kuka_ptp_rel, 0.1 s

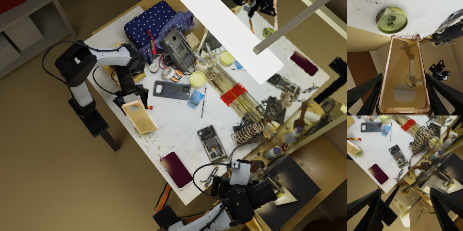R joints -11 73 83 -83 -25 -53, 250 -289 258, 33 36 -87, 71 -70 -2, 97. L joints -1 95 50 -83 62 -27, 160 157 135, -31 -88 -37, 84 -44 33, 87. Camera 22 -255 1338, 19 24 -95, 79 -62 0

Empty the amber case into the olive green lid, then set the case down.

R: GRIP(98.2)
L: PTP_REL {A1 -3.01, A2 -2.12, A3 2.47, A4 -0.13, A5 -2.12, A6 -3.01}
L: GRIP(80.2)
